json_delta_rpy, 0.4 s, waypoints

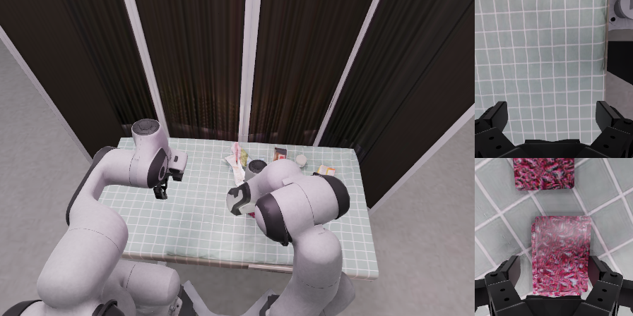R 427 -73 25, 0 0 -100, -87 49 0, 66. L 331 238 315, 2 0 -100, -100 3 -2, 85. Camera -143 -30 1227, 56 3 -83, 10 -99 3

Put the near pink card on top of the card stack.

{"right": {"position": {"x": -43.6, "y": -91.8, "z": 10.0}, "rotation": {"roll": 0.0, "pitch": 0.6, "yaw": 2.2}}}
